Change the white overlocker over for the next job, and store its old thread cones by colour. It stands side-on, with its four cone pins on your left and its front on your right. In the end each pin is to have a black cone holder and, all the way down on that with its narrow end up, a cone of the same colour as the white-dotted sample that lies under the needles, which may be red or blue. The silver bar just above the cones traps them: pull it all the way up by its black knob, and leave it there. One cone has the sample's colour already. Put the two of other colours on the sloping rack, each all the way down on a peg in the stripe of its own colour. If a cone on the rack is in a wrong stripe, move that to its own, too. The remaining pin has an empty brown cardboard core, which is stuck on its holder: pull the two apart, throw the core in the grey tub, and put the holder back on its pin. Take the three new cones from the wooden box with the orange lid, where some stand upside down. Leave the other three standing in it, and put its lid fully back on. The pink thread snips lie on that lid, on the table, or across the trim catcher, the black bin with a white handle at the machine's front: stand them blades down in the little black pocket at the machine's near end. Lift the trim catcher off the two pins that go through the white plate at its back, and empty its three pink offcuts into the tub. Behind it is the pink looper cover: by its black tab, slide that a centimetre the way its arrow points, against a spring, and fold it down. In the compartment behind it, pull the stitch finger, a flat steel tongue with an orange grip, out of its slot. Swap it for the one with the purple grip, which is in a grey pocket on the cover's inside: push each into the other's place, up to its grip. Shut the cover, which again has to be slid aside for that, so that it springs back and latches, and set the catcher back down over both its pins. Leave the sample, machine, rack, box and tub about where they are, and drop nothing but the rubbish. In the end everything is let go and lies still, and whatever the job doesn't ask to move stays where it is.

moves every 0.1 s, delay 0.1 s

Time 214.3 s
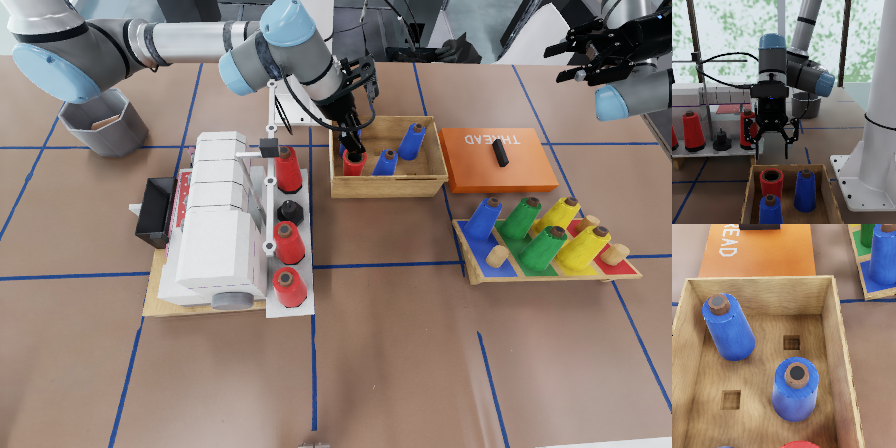C566 R523634368550587502504500400070 L610589380407538497497500600070

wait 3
R501516499
R501532498
R501543498
R500550499
R499549500
R499545500
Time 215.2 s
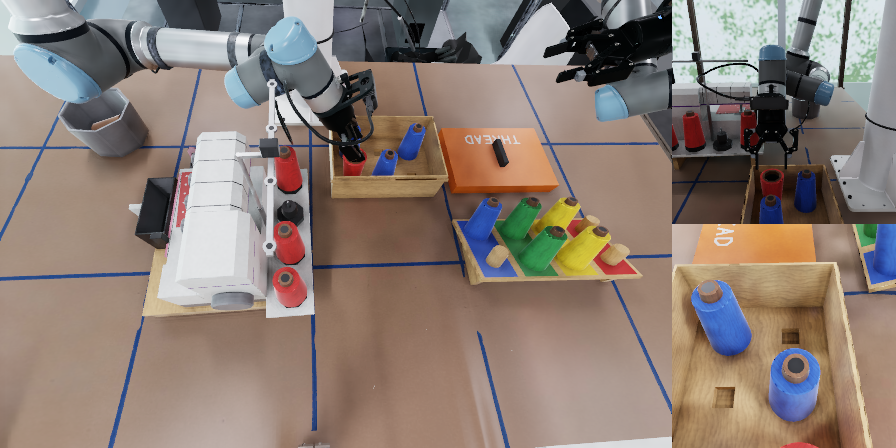C566 R524643367550586502504500400070 L610589380407538497497500600070

R499533500
R498523501
R498513501500500501460
R498508501500500501460
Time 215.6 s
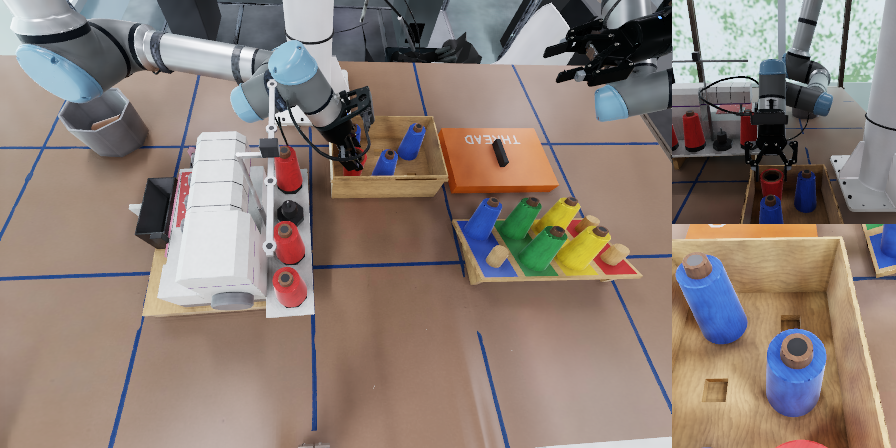C566 R524651367550586502504500400070 L610589380407538497497500600070

R499505501500500501460
R499503501
R499503500500500501460
R499503500500500501460
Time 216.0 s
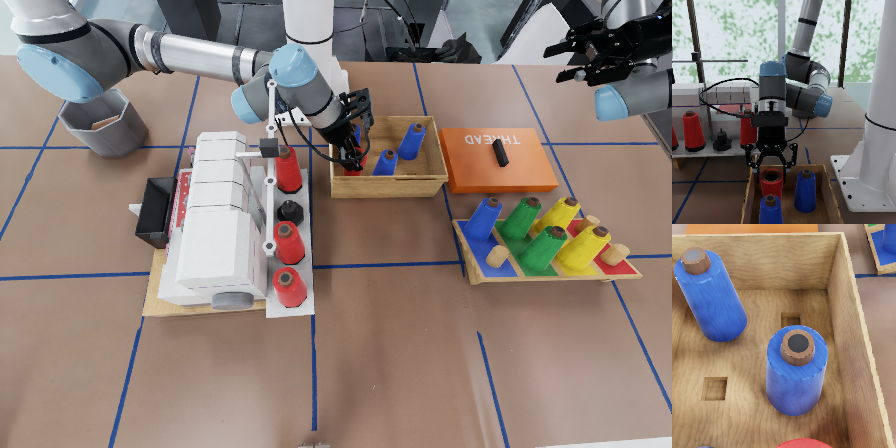C566 R524652367550587502504500400065 L610589380407538497497500600070

R498503500500500501460
R498503500
R498503500
R498503500
R498503500
R498503500
R498503500
R498503500
R498503500
R498503500
R498503500
R498486500
R498469500
R498449500
R499432500
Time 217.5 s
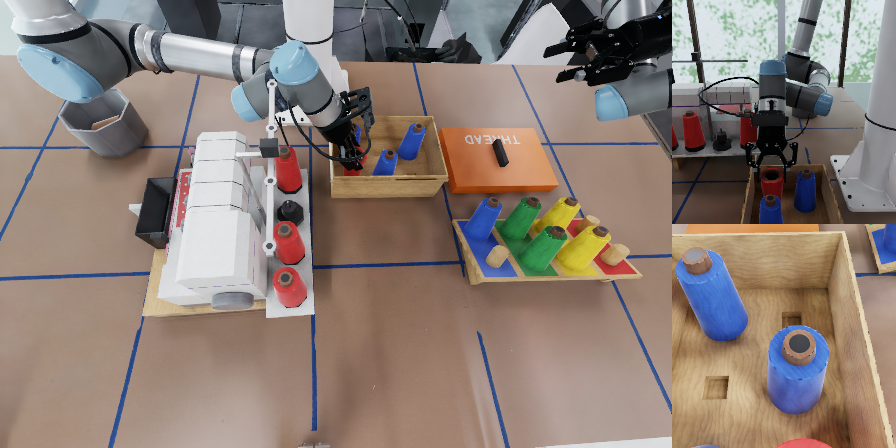C566 R524650367549587502504500400065 L610589380407538497497500600070

R500424499
R500421499
R500429499
R500438499
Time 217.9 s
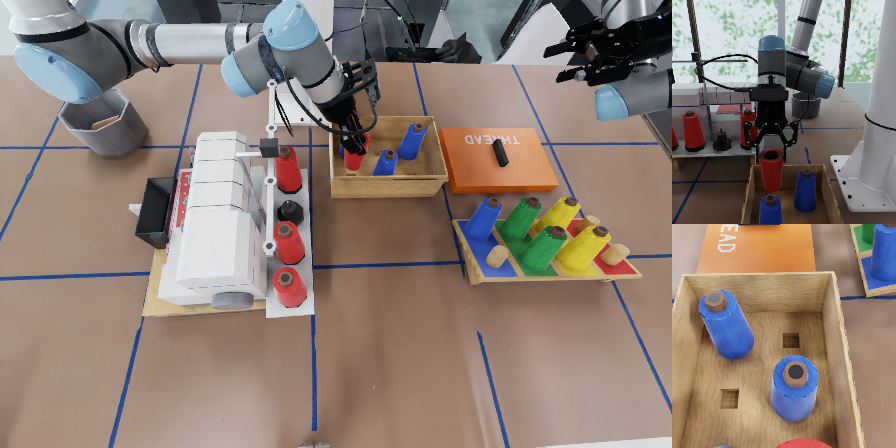C566 R524633367549587502504500400065 L610589380407538497497500600070

R503452500504507499490
R506463501508513498490
R512472503515523497490
R517479504521531496490
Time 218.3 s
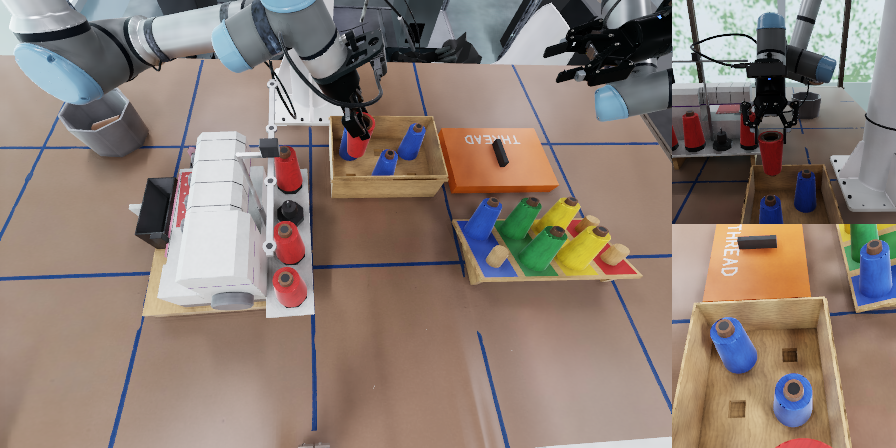C566 R524621368550587502500503400065 L610589380407538497497500600070

R521482505526539495490
R524485506529544495490
R525487506532547495490
R527487508534548495490
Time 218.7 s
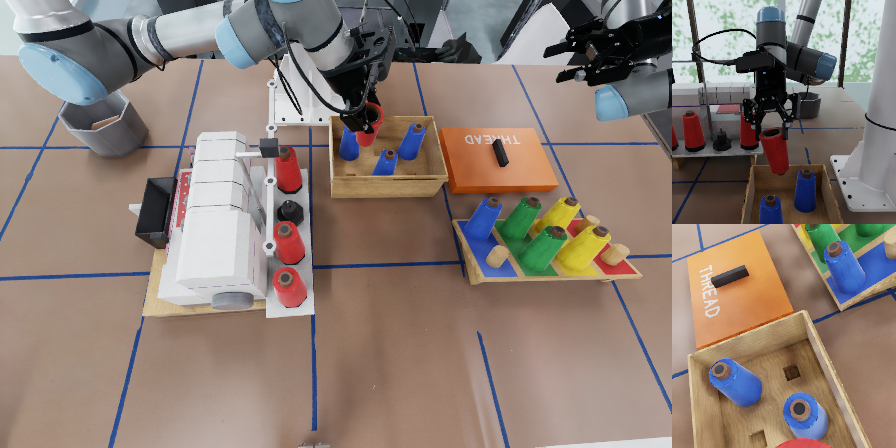C566 R529617368554584504471522407065 L610589380407538497497500600070

R528488509535549495490
R528488508536548495490
R528488508537548496490
R528488508538547496490
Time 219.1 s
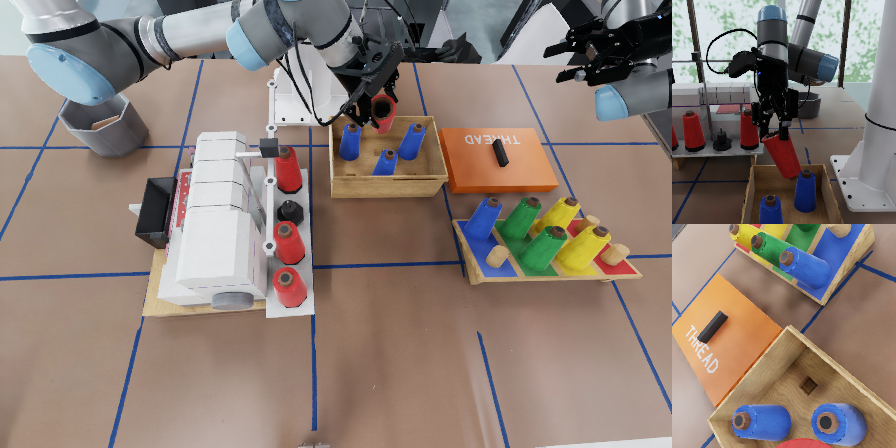C566 R535614370559581504439547436065 L610589380407538497497500600070

R528487508539547496490
R528487509540547495490
R530487509542549495490
R531486510545551495490
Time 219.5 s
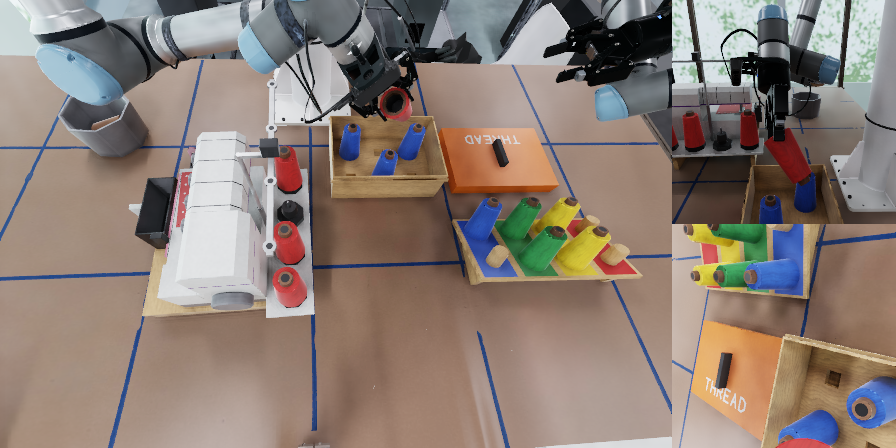C566 R542612372563577506425563482065 L610589380407538497497500600070

R532486509548552495490
R533485510550553495490
R534485510552552495490
R534485510553552495490
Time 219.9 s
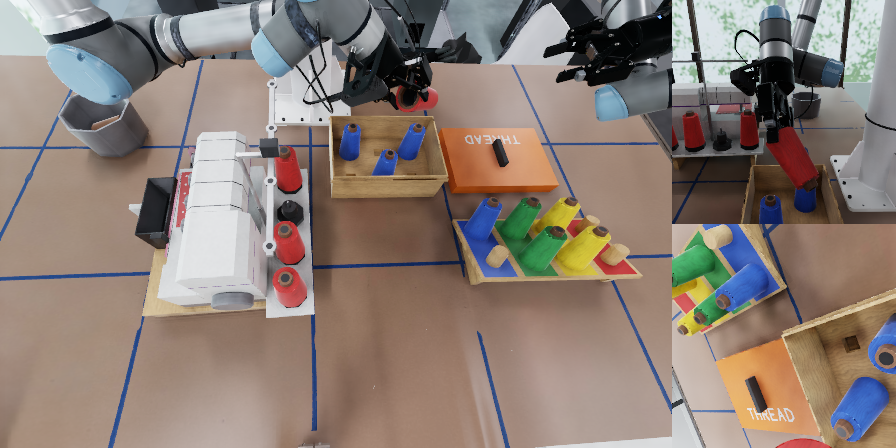C566 R549609374569572506432562539065 L610589380407538497497500600070

R534485510553551495490 L490504499
R533485509553549495490 L479508499
R530486508548544495490 L468513499
R527488508544540495490 L460516499
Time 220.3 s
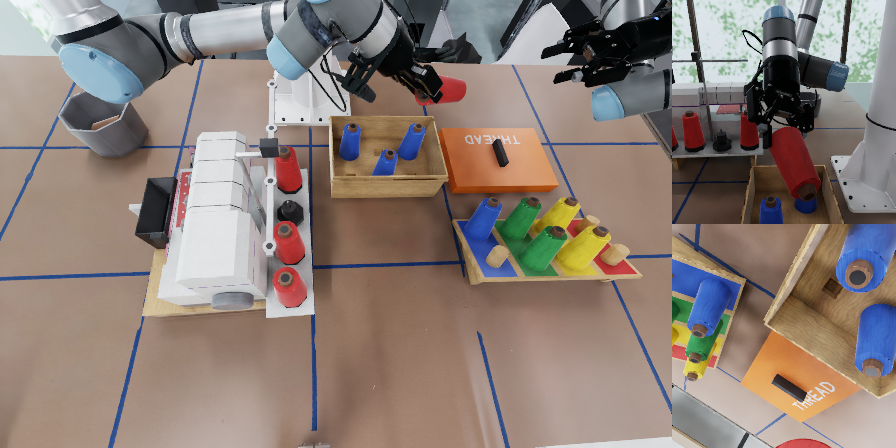C566 R557605376574567505462536585065 L608590380407538497497500600070

R522490506535531496490 L461516499500499500500
R517492505528525497490 L465515499
R512494504519516498490 L476511499
R507496503511510499490 L485507500
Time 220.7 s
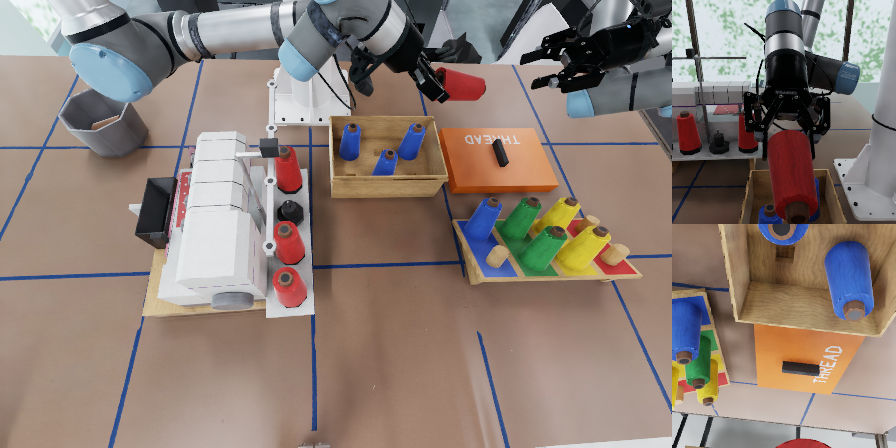C566 R563603378578563504489507599065 L599593380407538496496500600070

R504497502506505499490 L492504500
R502498501503502499490 L496502500
R502498501 L498501501
R501498501
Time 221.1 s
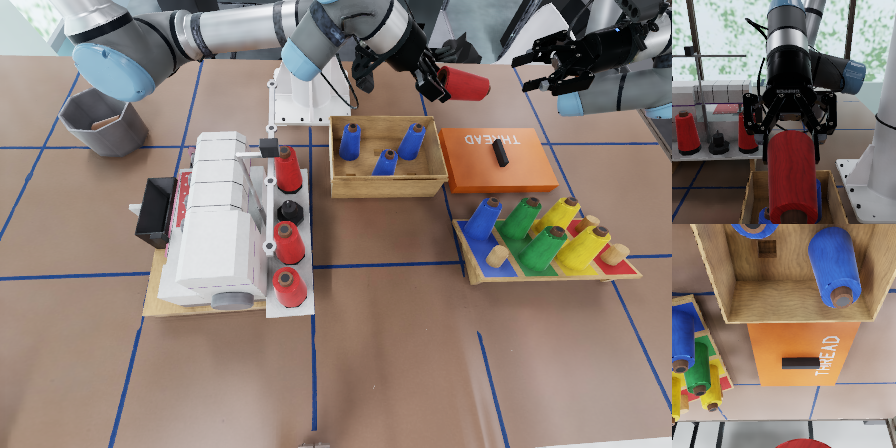C566 R564603378579562503496500600065 L596594379407538496496500600070

R501498501
hold
hold
hold
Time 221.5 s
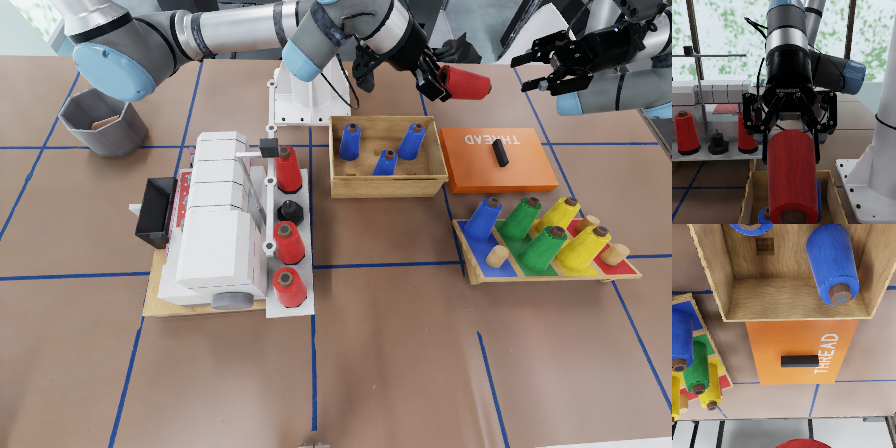C566 R564602379579561504496499600065 L596595380407538496496500600070

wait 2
L487508500500500501500
L473517500500500502500
L463521499
L456523499
L457521499
L459519499
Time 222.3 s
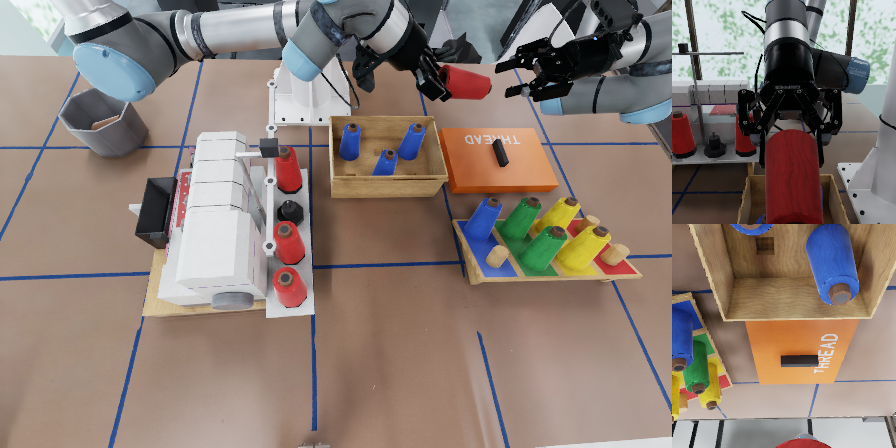C566 R564602379579561504495500600065 L589599379407536496496500600070

L470514499
L480509499
L488505499499501500460
L493502500499501500460
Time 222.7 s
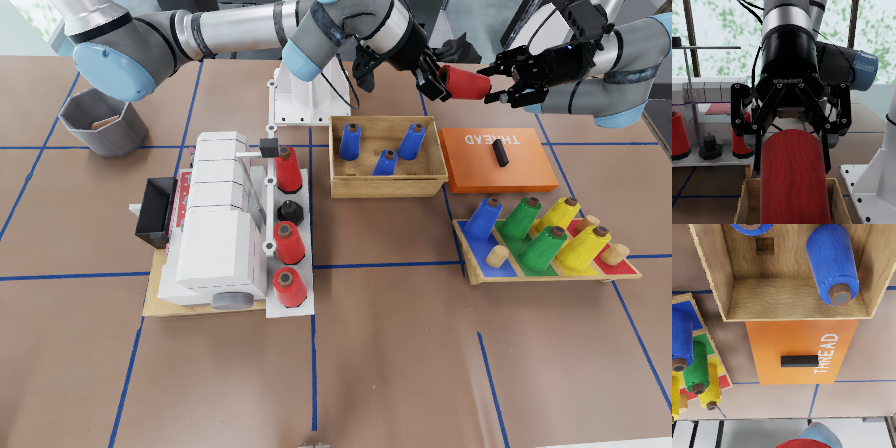C566 R564602379579561504495500600065 L581602379407536496496500600070

L496501500499500500460
L498500500
L499500500500500500460
L500499500500500500460
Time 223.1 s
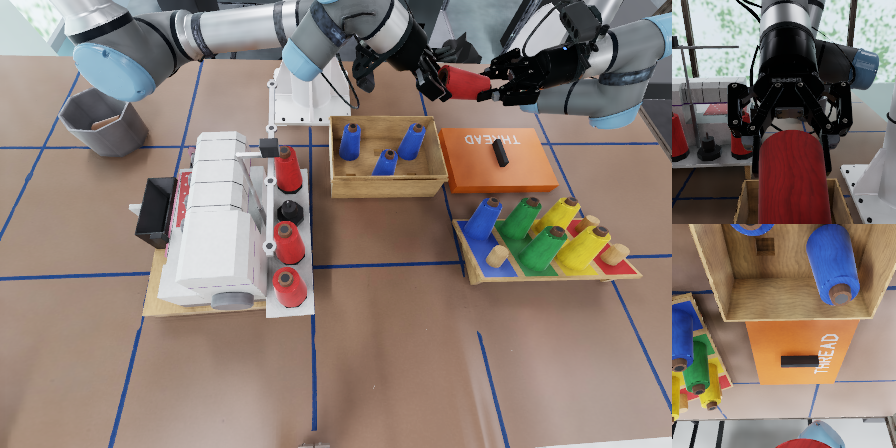C566 R564602379579561504496500600065 L580603379407536496496501600049

L500499500500500500460
L500499500500500500460
R500500500500500500516
R500500500500500500516
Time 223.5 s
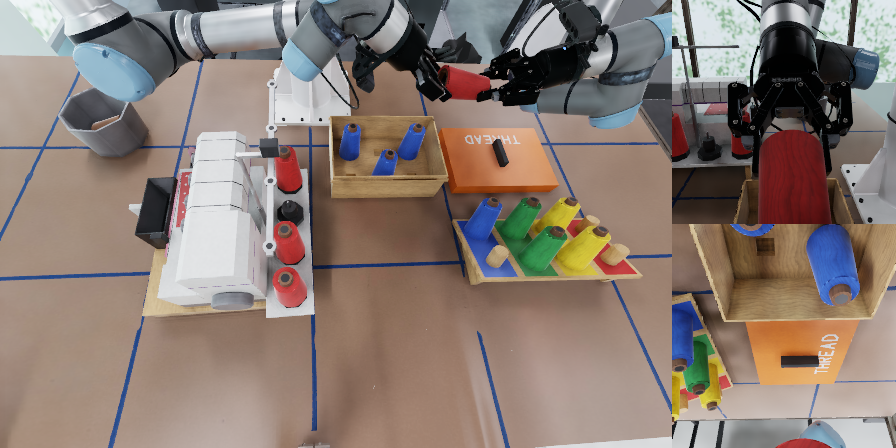C566 R564602378579561504496500600065 L579603379407536496496501600049

R500500500500500500516
R500500500500500500516
R486488499500500500514
R472478499
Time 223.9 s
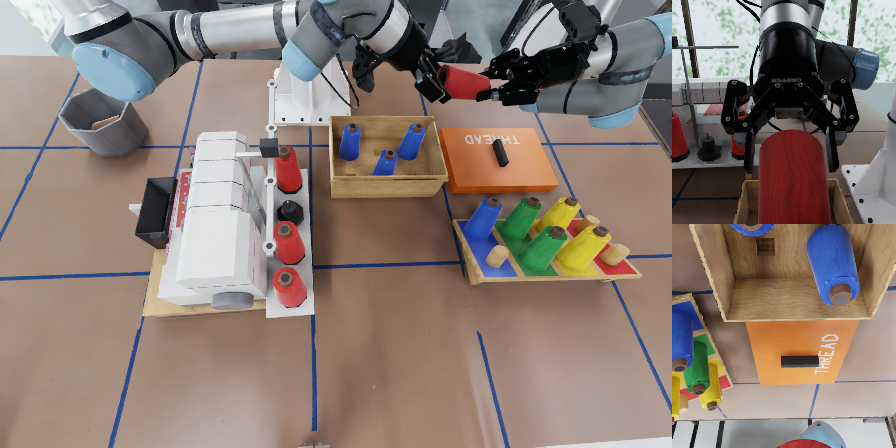C566 R564602379579561504496500600080 L579603379407536496496501600049

R452470498495496501500 L494500495507497499490
R436467498490492501500 L486500491513494498490
R428475499480483502500 L472500483524488496490
R424485500471475503500 L461500477533483495490
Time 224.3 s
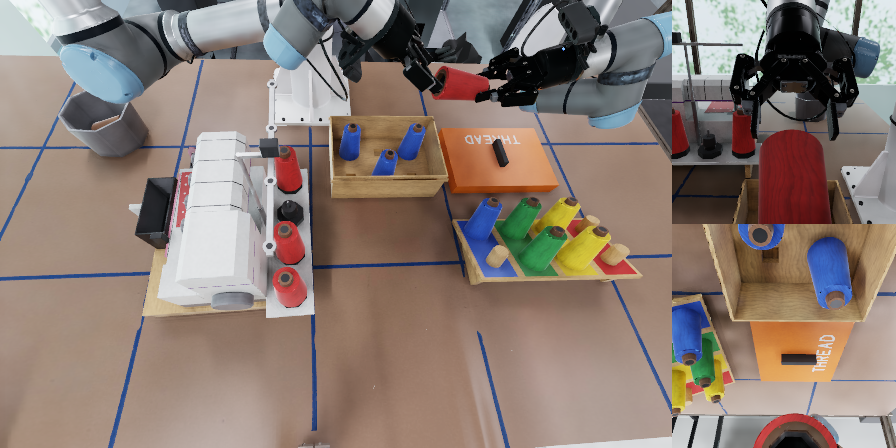C566 R555596378579562504493503600080 L578603378407537496494496600049

R423495500464469504500 L450500472540479493490
R423502501459465505500 L443501468546475492490
R423506501457462505500 L439501466548473492490
R423508501456460505500 L437501465550471492490
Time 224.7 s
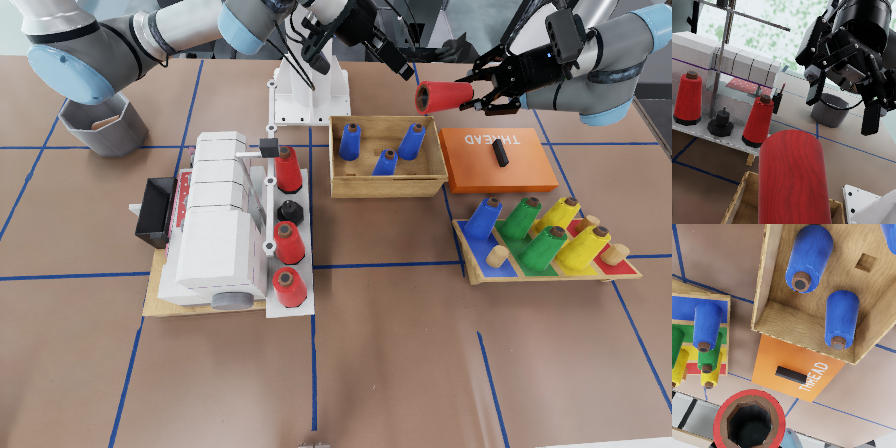C566 R537593378576565504470529591080 L567603372410544494477467591049

R423509502457459505500 L436501464550470492490
R423509502457458505500 L436500464550469492490
R424509502458457505500 L436500464549467492490
R424509502458456504500 L435500465549467492490
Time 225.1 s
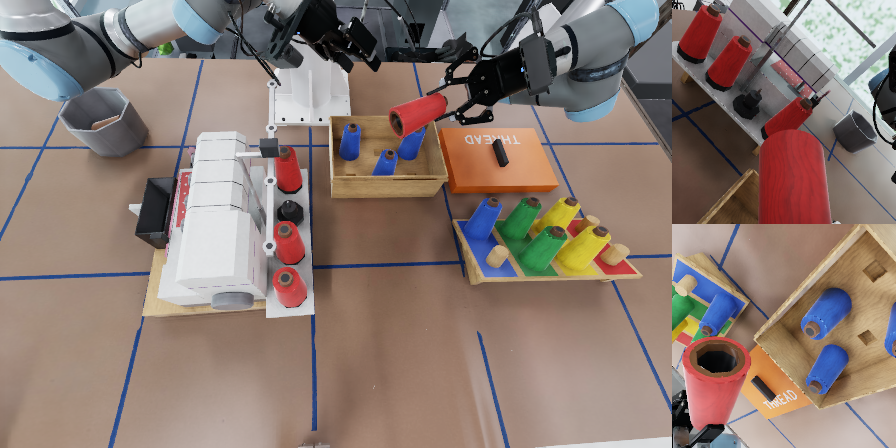C566 R518595379572570505442556559080 L552603363415553492454436562049

R423509502458455504500 L435500465548465492490
R423509502459455504500 L435501465547464492490
R419510502457452505500 L435501465546463492490
R415510502456449505500 L435501464545462492490
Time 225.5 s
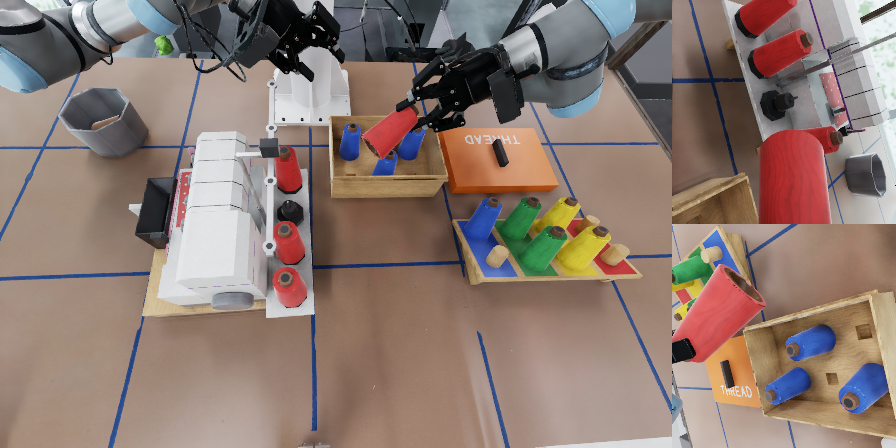C566 R500597379567574505426566512080 L536603354422562492438423517049

R412510502455446505500 L435500464544461492490
R409510502454443506500 L436501464544460491490
R408510502455442506500 L436501464543459491490
R407510502455441506500 L436501464542458491490
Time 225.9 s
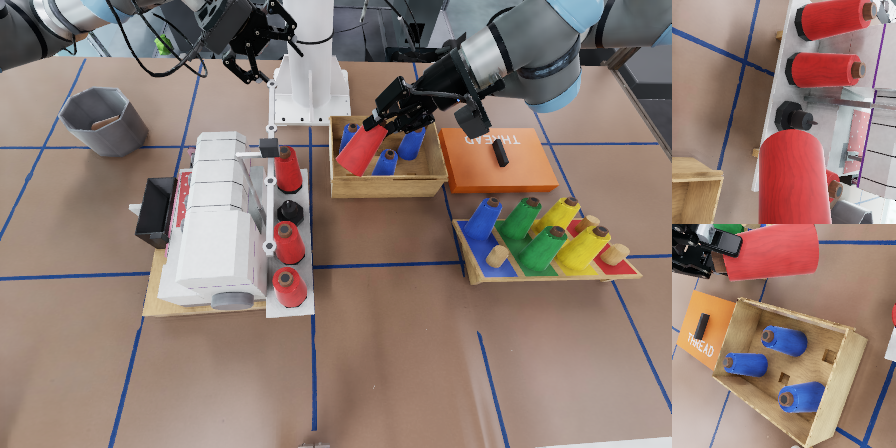C566 R480599380562579505431557456080 L520603346429570492435431468049

R408510502457440506500 L435501464541457491490
R409510503458441506500 L435501464540456491490
R418509503463446505495 L435501464538455491490
R426508502467451505495 L435501464537454491490
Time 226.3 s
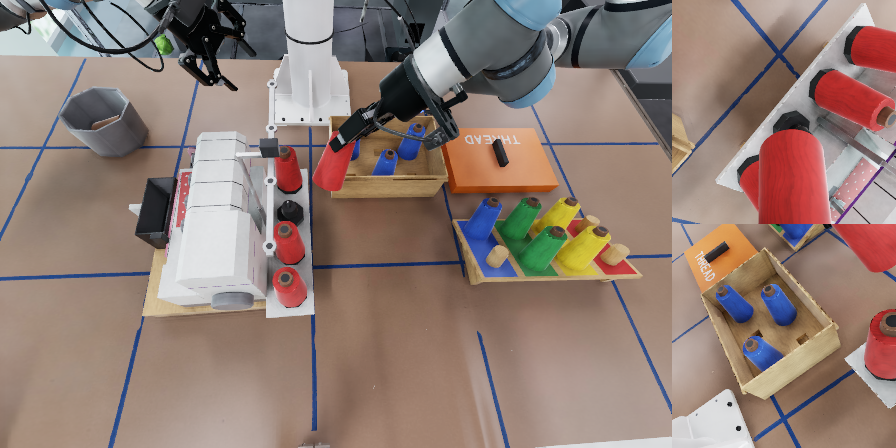C566 R458602380555583504463529412080 L505604337437577494450454427049

R441506502474461504494 L437501465535454491490
R454504501480469503490 L439501467533455491490
R470503501487479502500 L447510472528461492490
R481502501492487501500 L455520476524467493490
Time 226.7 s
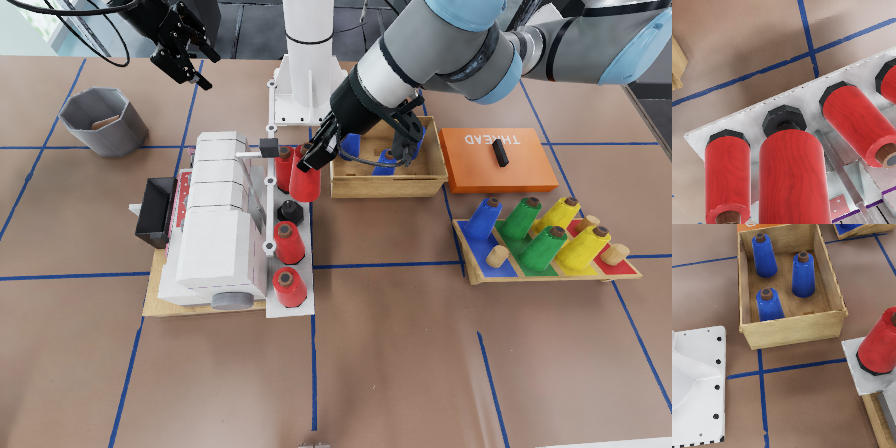C566 R442603380551586503496506400075 L490604328445583496481482404049

R490501501496493501500 L469530484516478495490
R495501500498497501500 L480537490510486497490
R497500500 L489530495506493498490
L494521498503496499490
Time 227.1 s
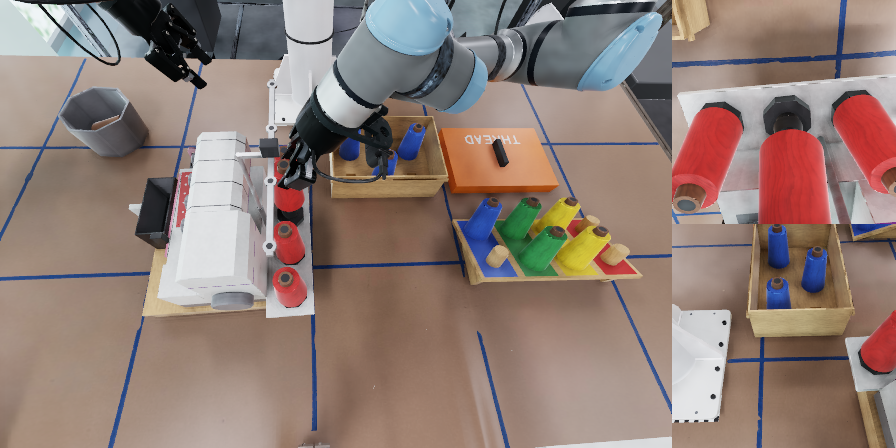C566 R439603381550587503504501400070 L481610324450586497502498400049

L497512499
L498506500
L499503500
L499502500
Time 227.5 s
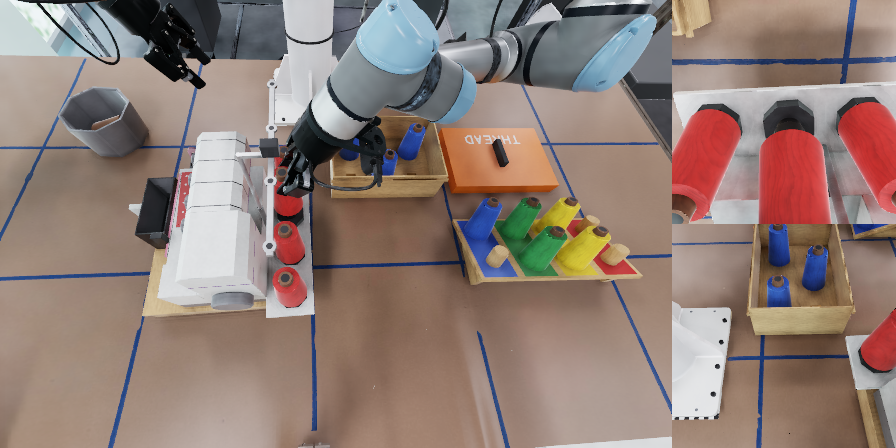C566 R439604381549587502504500400070 L480614323450587498504500400049

hold
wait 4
L501504501
L501508502
L500511502
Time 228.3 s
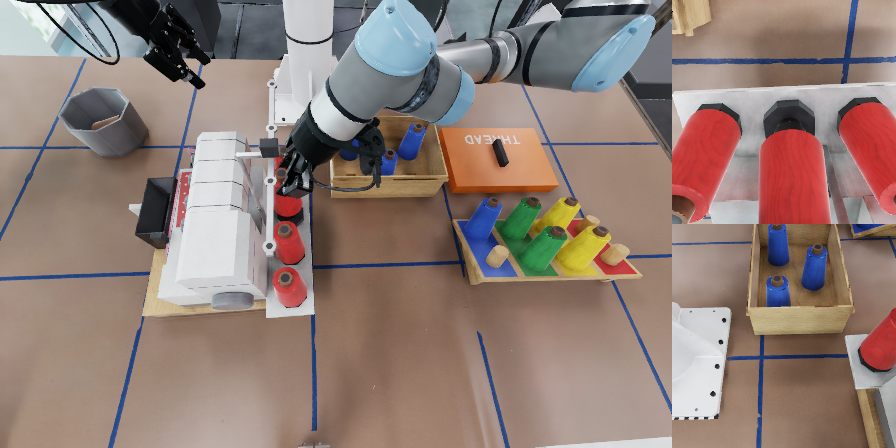C566 R439604381549587502504501400070 L480614323450587498504500400049

L499514501
L499515500
L498516500
L500521499
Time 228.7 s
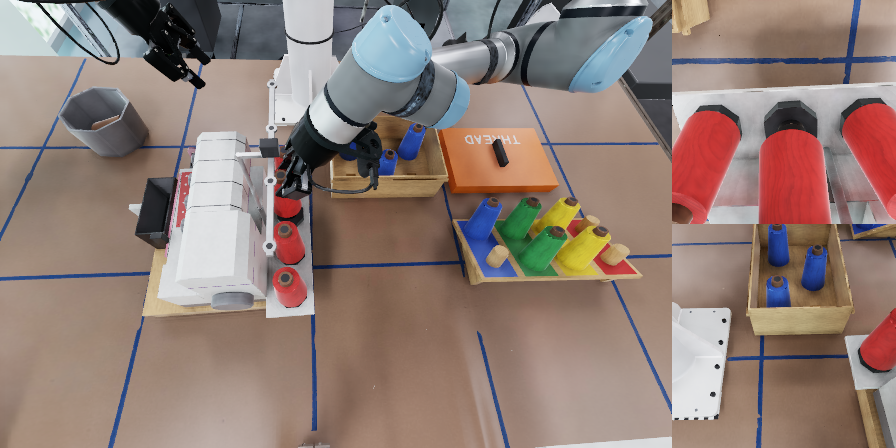C566 R439603381550587502504500400070 L479617324450587498504500400049

L503526499
L503526500
L504525500
L504519500
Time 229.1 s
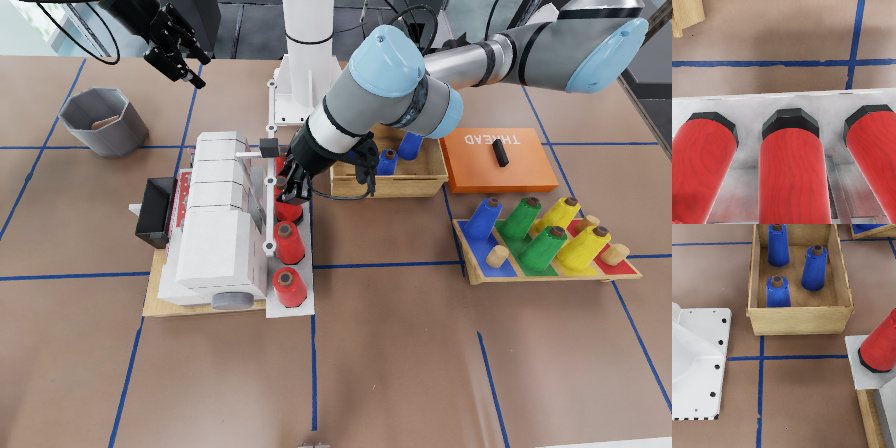C566 R439603381550587502504500400070 L479622323450587498504500400049

L503513500
L503508500
L502505500
L502503500
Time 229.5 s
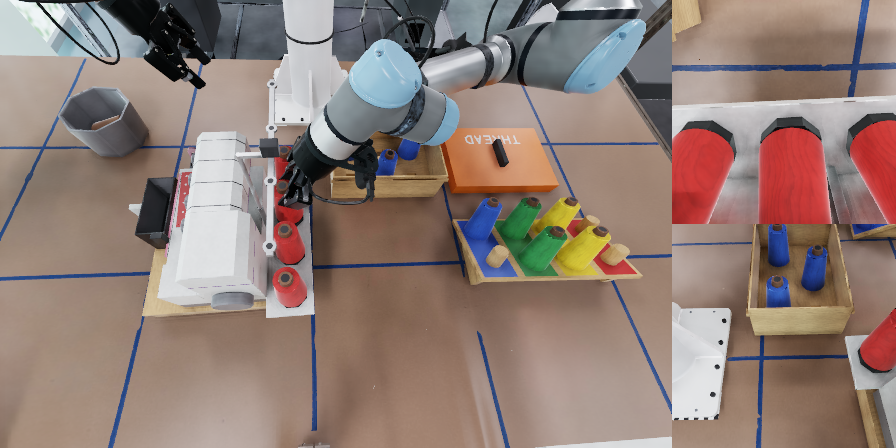C566 R439603381550587502504500400070 L479625323450587498504500400049

L502502500
L502501500
hold
hold
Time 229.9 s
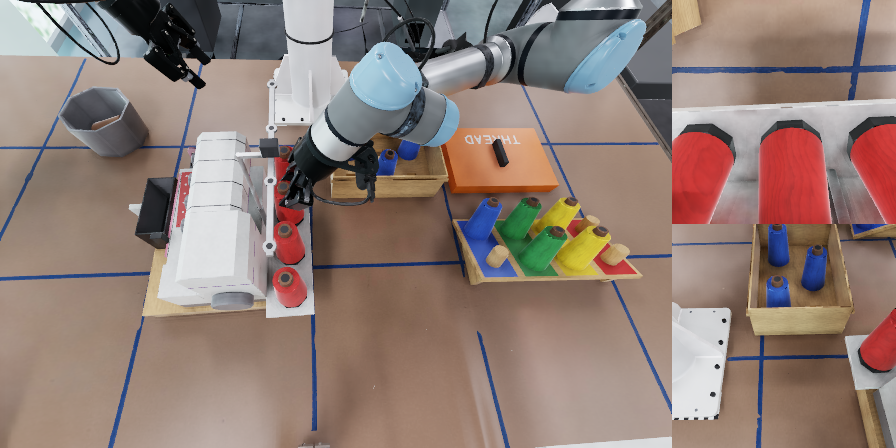C566 R439603381550587502504500400070 L480626323450587498504500400049

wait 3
L500500500500500500521
L500500500500500500521
L500500500500500500521
L500500500500500500521
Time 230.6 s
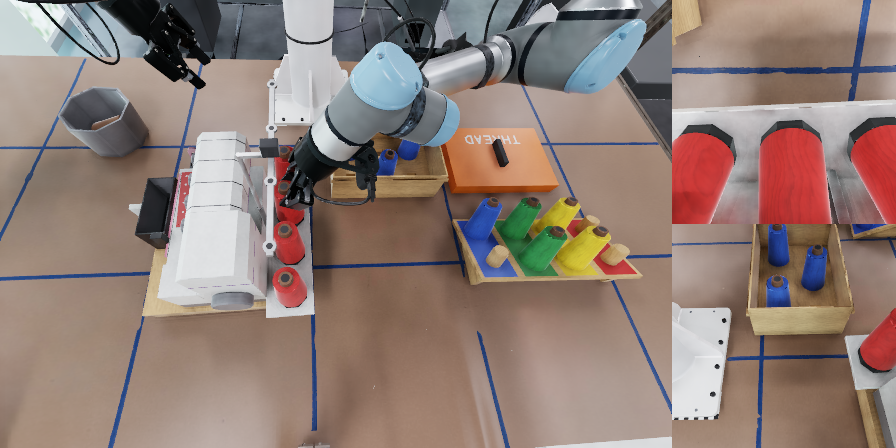C566 R439604381550587502504500400070 L480626323450587498504500400050

L510483500500501500519
L519466501
L543461511498507498500
L564462520497512497500
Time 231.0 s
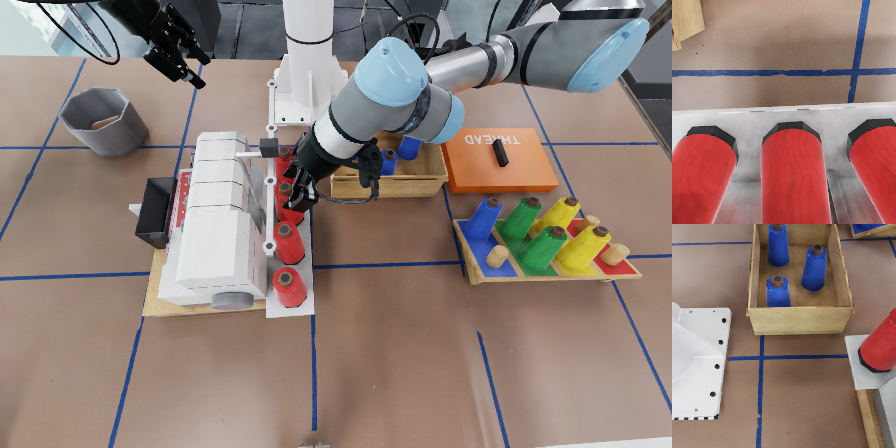C566 R439604381550587502504500400070 L482623324451587498504500400070

L583478533495519495500
L596493542493525493500
L603505549492529492494
L606513552492531492494
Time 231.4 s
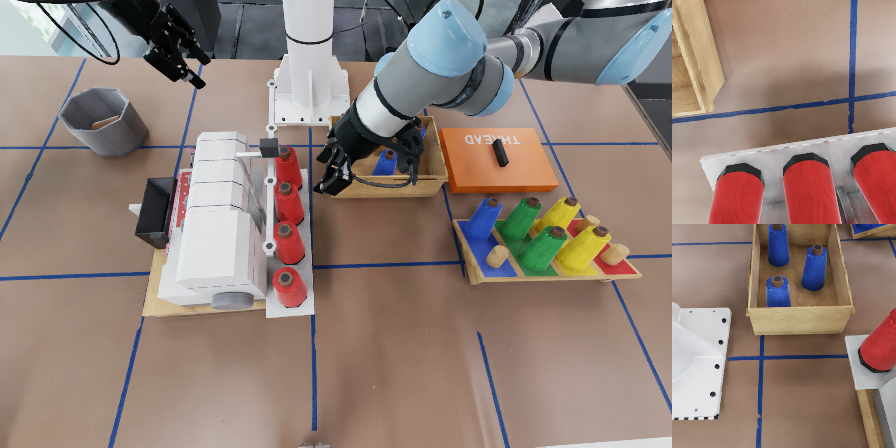C566 R439604381550587502504500400070 L500617330454589502490497401070

L608517554492532492492
L609519555492533491490
L609520555492533491494
L609520555492533491500
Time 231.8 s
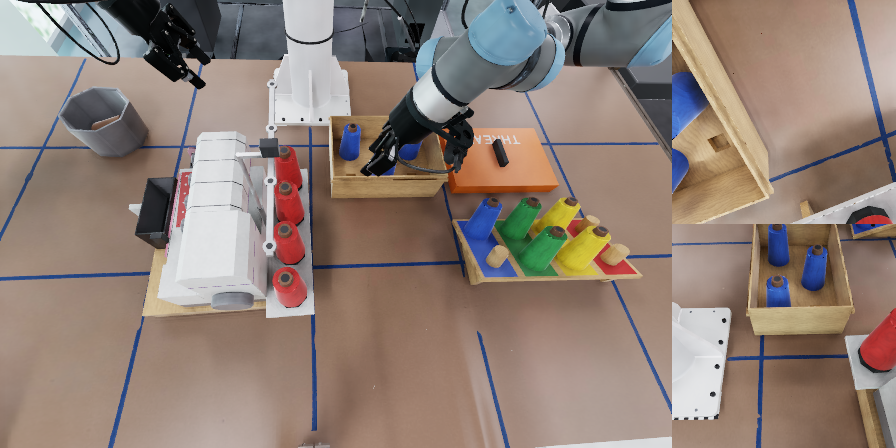C566 R439604381550587502504500400070 L526622343462592507464492407063

L609520555492533491494
L609520555491533491500
L609520555491533491495
L609520555491533491495
